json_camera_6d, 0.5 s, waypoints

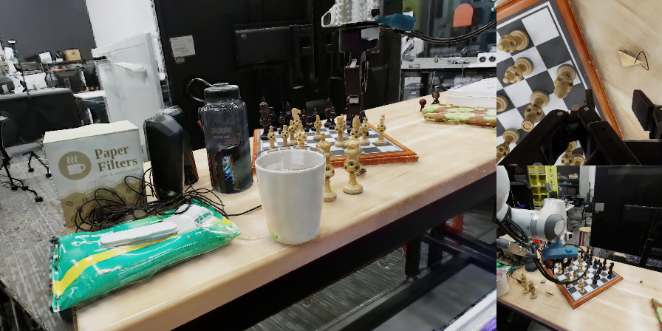R 231 -124 694, 9 94 33, -43 33 -84, 43. Camera 266, -9 -94 -33
{"arm": {"position": [0.231, -0.124, 0.694], "rotation": [0.900, 0.068, -0.430, -0.427, 0.333, -0.840], "gripper": 0.043}}

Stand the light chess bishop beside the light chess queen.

{"arm": {"position": [0.244, -0.138, 0.745], "rotation": [0.910, 0.052, -0.412, -0.404, 0.336, -0.851], "gripper": 0.042}}
